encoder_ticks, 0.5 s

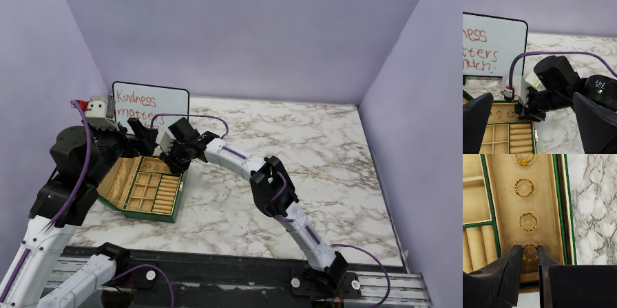R joints 51 146 129 -34 -19 -22, 355 201 57, 12 67 -73, 98 -18 -1, 19. L joints -16 42 58 -23 -3 -14, 274 231 364, 97 -21 -14, -18 -96 23, 87. Camera -159 -5 900, 57 0 -82, 4 -100 3
2630,3704,3520,1659,1835,1795,19,1871,2522,2709,1782,2019,1885,87

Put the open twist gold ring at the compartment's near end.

2630,3697,3529,1647,1837,1796,34,1969,2521,2754,1676,2080,1914,87
